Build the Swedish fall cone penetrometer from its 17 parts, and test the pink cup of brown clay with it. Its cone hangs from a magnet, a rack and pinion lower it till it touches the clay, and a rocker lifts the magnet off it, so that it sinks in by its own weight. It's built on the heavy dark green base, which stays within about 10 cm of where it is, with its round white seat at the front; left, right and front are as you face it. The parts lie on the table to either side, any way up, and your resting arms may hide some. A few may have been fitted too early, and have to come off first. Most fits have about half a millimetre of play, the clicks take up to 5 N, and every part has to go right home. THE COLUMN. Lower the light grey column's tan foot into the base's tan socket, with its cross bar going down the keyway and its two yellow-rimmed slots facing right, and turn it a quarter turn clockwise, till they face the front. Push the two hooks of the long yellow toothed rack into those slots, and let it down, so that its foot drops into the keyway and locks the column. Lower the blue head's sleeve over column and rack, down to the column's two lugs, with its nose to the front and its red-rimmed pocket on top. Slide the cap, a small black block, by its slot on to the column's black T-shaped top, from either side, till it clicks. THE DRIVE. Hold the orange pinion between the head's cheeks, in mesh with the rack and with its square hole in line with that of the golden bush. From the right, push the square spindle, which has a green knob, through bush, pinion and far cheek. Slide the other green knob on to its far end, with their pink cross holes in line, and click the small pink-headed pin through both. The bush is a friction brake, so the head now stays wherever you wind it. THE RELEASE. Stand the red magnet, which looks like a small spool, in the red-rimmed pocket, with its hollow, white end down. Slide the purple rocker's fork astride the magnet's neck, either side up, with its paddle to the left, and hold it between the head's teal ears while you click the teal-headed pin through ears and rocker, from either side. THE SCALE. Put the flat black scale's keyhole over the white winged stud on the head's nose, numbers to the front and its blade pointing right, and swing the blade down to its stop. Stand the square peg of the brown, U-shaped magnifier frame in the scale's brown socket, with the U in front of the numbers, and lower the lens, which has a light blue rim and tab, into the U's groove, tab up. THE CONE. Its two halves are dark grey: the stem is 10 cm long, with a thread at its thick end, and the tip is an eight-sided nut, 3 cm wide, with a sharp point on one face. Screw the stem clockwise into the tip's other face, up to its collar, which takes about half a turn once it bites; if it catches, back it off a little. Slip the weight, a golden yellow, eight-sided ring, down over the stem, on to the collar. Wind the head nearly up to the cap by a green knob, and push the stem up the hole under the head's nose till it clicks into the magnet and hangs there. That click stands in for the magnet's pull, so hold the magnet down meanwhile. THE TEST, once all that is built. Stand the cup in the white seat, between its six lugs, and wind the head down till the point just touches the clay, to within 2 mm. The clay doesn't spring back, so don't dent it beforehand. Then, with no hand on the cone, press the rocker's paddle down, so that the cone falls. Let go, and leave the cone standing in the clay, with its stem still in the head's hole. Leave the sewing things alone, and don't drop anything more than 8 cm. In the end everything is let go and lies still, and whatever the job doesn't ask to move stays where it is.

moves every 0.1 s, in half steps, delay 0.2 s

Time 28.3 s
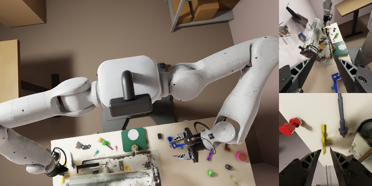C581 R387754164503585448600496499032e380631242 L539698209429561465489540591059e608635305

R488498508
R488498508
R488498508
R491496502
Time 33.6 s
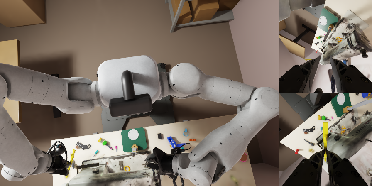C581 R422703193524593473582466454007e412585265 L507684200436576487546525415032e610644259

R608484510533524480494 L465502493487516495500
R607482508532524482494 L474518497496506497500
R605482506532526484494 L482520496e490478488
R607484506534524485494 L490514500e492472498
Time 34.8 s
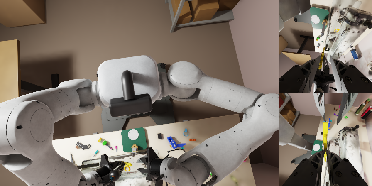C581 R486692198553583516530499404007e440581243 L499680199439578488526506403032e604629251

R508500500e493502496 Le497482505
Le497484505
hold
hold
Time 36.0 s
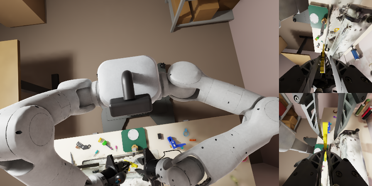C581 R492691198555581520527505404007e440582240 L495683198439579488525505403032e601626248

L489516502
L493512503
L495510503
L497504504e494488499
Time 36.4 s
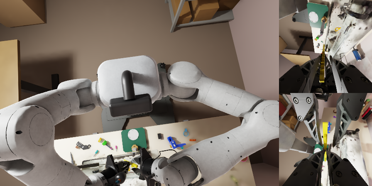C581 R492691198555581520527505404007e440582240 L493686197440579488525504403032e599624246

L500504502e496488501
L502502500
L500500502
hold
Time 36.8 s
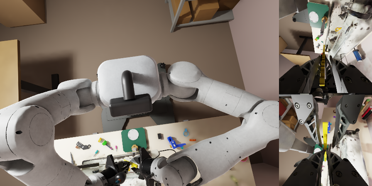C581 R492691198555581520527505404007e440582240 L492687197440579489525505403032e598623245

hold
hold
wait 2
L498502502
L496502501
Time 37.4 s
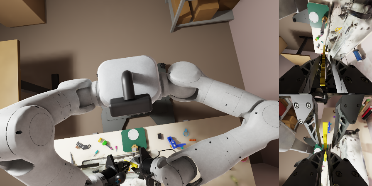C581 R492691198555581520527505404007e440582240 L492687198440579489524505403032e598622245

hold
hold
L500502500500502500468
L500500500500502500468
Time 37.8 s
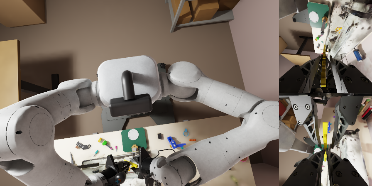C581 R492691198555581520527505404007e440582240 L492687198440579489524504403032e598622245

L500500498500500500481
L500500500500500500493
L500500500500500500493
L500500500500500500493
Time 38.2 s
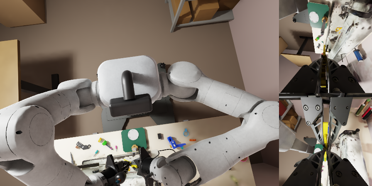C581 R492691198555581520527505404007e440582240 L492687198440579489524504403008e598622245

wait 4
R500500500500500500520
R500500500500500500520
R500500500500500500515
hold
R496496499
R494492499 Le495486503
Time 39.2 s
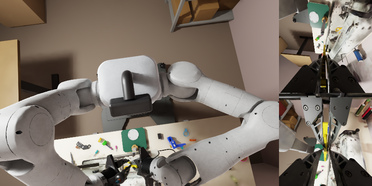C581 R492691198555581520527505404026e440582240 L492687198440579489524505403008e598622245

R487480495 Le495484503
R481472492
R476464489
R472460488
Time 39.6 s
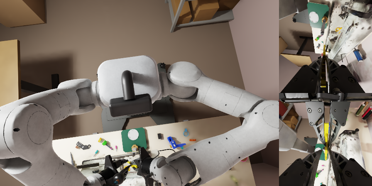C581 R491690198555581520527506404026e439582241 L492687198440579489524504403008e598621245

R478466487
R484476490 L500500500
R477494495502512498535 L501502504502496498493
R468510497505522495535 L501504506505490497493
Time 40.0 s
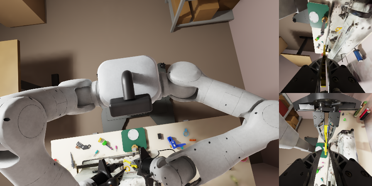C581 R486682196555581520527506404026e435581245 L492687198440579489524504403008e597620245

R442528504512540490522 L500518520512476490493e486476499
R421538506517556487500 L499530533517464485493e477464495
R404546508522564482500 L501544545521452480493
R402548510525566477500e413526504 L502552549523444478493
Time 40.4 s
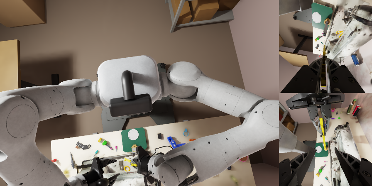C581 R477685195562577512506510401060e429582246 L492690200445582486538510408008e595617245

R404548508528562475500e410534500 L503560556521442476493
R410544508528558473500 L503560554517442477493
R432534504523542480500 L505566546515440479493e421478447
R453524502515528487500 L505572536513440478493e416502431
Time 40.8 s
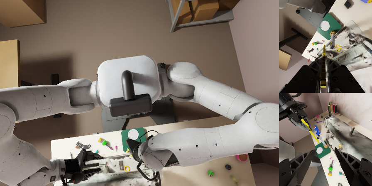C581 R458694197575566493466529410060e415586247 L491700209463591480574516435008e585608240

R477510501508512493500 L500584531510440482493
R492504500 L498590518506440483493
L502590509503446484493
L504584503503450486493e424568435
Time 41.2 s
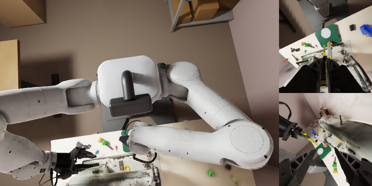C581 R450698197578561486455540420060e407591246 L492712214483595475596509472008e570606230

L503562495502464490493e454560456
L500542492503478495493
L503520484500488498493
L503508486
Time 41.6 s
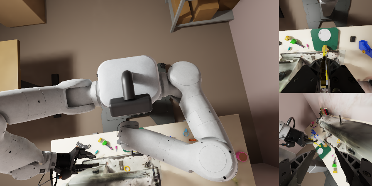C581 R450698197578561487455541420060e407591246 L492728213502596473600501509008e554617218

L502500490
L501500494
L503500496
L503500496
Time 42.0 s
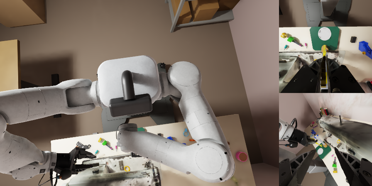C581 R450698197579560487455541420060e407591246 L493730211503596474599500512008e553619217

L503500496
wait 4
L501500496
L501500494502502500493
L501500494
L502500490
L500500492
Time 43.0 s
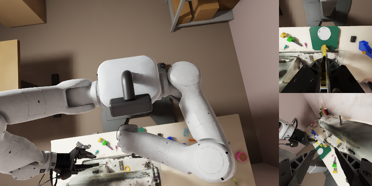C581 R450698197579560487455541420060e407591246 L493730210503597474599500511008e554619217

L500498490502500498493
L501498494
L501498496
hold
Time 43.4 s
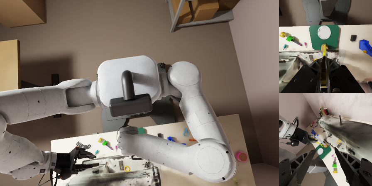C581 R450698197579560487455541420060e407591246 L493730209503597475599500511008e554619217

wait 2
L500500498
hold
L501500494
L502500492
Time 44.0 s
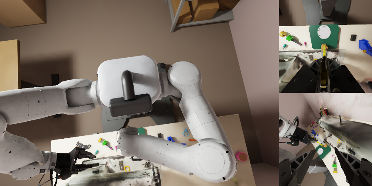C581 R450698197579560487455541420060e407591246 L493730208503597475599499511008e554619217

L502500490
L502500488
L502500492
L502500492
